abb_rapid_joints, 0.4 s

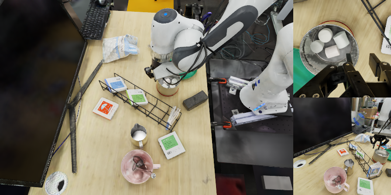R joints 5 4 -7 -141 3 146 62, 476 -22 121, 0 0 -100, 92 39 0, 34. Camera 497 466 854, 3 -46 -89, -100 -8 0
MoveAbsJ [4.9,3.6,-7.1,-141.5,2.5,145.7,62.4], vmax, fine, tool0;
g_MoveTo 34.0;

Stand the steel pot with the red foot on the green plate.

MoveAbsJ [5.0,8.7,-7.0,-141.6,4.2,151.0,61.3], vmax, fine, tool0;
g_MoveTo 33.3;
